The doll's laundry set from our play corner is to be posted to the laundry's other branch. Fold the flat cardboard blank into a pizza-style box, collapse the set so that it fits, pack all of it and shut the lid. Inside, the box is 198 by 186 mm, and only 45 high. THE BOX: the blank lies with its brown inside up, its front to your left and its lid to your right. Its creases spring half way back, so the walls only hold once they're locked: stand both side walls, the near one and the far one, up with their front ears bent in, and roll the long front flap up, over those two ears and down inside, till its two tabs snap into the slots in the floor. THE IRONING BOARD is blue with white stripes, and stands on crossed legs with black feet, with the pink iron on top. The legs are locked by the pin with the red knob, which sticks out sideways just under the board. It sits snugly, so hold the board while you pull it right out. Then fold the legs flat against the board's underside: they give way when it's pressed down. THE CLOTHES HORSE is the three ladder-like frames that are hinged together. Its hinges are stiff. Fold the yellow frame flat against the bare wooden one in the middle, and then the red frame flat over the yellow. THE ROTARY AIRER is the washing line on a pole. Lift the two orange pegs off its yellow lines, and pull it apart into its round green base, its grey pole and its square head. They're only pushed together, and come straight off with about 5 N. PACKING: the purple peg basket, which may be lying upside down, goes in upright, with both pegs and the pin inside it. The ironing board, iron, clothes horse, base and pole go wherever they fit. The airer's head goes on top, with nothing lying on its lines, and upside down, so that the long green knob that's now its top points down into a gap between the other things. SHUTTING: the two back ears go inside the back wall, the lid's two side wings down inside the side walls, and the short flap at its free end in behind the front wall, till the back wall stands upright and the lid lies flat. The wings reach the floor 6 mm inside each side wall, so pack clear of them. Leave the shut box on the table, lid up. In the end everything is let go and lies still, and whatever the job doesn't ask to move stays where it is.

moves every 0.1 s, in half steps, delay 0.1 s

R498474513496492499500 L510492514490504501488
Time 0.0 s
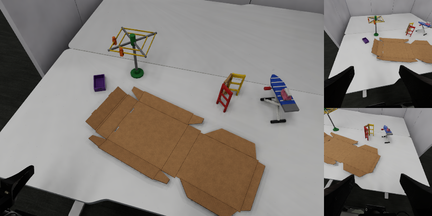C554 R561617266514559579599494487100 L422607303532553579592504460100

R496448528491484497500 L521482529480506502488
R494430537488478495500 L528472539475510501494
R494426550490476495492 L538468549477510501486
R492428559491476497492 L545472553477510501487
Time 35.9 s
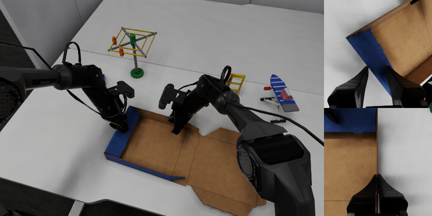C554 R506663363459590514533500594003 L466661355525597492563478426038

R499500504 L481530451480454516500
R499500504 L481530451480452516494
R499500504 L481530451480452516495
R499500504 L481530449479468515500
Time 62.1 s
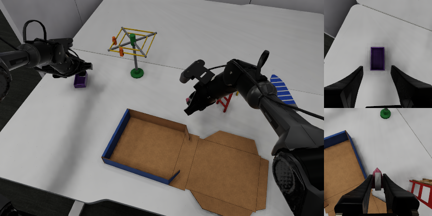C554 R521641365464587533567500574024 L417653408495589545599500510062

R429510492500480500490
R421514492500478500490
R439510493500484500490
R438512489498482501490
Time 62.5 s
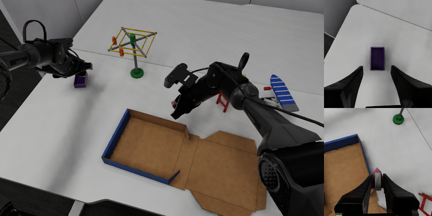C554 R509643364461587530559499580024 L417653408495589545599500510062

R430516490498482501490
R422520490498478501490
R440516489498484501490
R438516487498482501490
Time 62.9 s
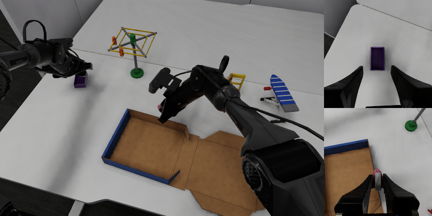C554 R499646363458587526551499586024 L417653408495589545599500510062

R431518487498482501490
R423522487498478501490
R445518489498484501490
R444526487498484499490
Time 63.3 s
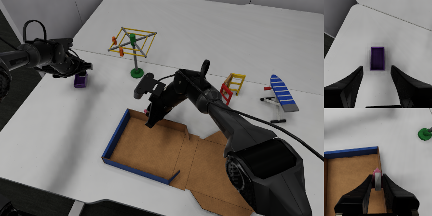C554 R488650361456587522543499590024 L417653408495589545599500510062

R440532489498482499490
R449530490498484501490
R466540491498490501490
R481542493498494501490
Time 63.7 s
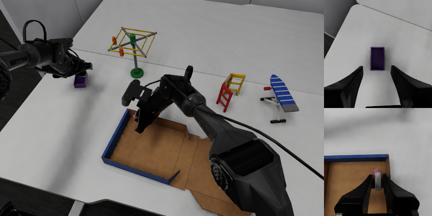C554 R479655360454587517535500594024 L417653408495589545599500510062

R490540501
R494538502
R497526503
R499522502
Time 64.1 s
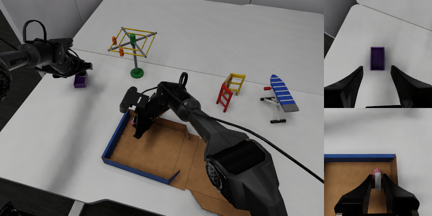C554 R477661359454587516533500594024 L417653408495589545599500510062

R499518502
R501520502
R500520500
R500520500
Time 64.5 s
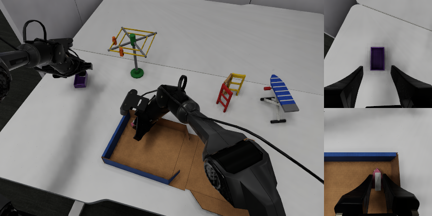C554 R477664359454587516533500594024 L417653408495589545599500510062

R501520502
R501516502
R501510502
R501506502
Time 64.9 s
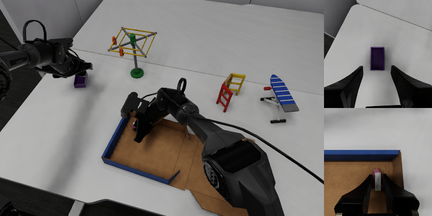C554 R477667359454587516533500594024 L417653408495589545599500510062

hold
hold
hold
hold
hold
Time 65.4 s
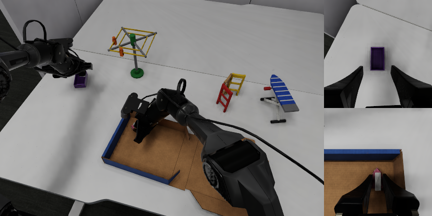C554 R477668359454587516533500594024 L417653408495589545599500510062

hold
hold
R498498501500500500514 L500526515
R500498500500498500508 L501552531500502500500
L500550529
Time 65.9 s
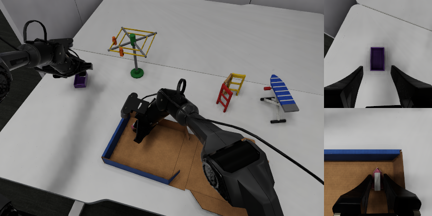C554 R477668359454587516533500594027 L417653408495589545599500510062

L500558534
L495560539
R499476496 L496548535
R501456496 L494534523
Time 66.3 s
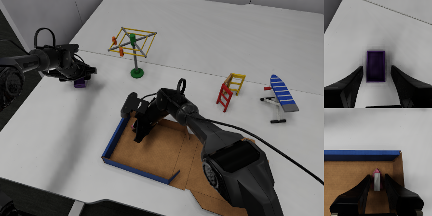C554 R477667359453587516533500595032 L418664414496589545600500509062

R501454498 L494516514
R503448497 L495504512
R504448499 L495502510
R504452499 L494502508
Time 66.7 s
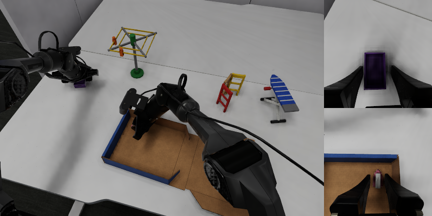C554 R477662359453587515532501595032 L418667415496589545600500509062

R504456499 L493504506
R504462499 L493504506
R504468499 L495504504
R504470499 L495502504
